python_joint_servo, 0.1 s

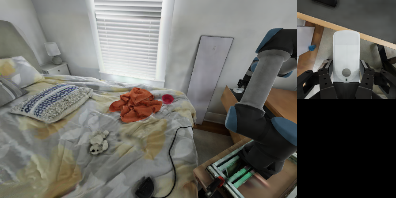R joints -243 -50 81 -118 -88 47, 442 -556 162, 1 7 -100, -94 34 2, 53. Camera -46 660 695, 74 -37 -56, -43 -90 3
arm.servo_j([-4.246, -0.865, 1.414, -2.059, -1.527, 0.815])
arm.gripper.move(0.053)

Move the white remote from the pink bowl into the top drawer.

arm.servo_j([-4.328, -0.791, 1.297, -2.032, -1.540, 0.872])
arm.gripper.move(0.013)
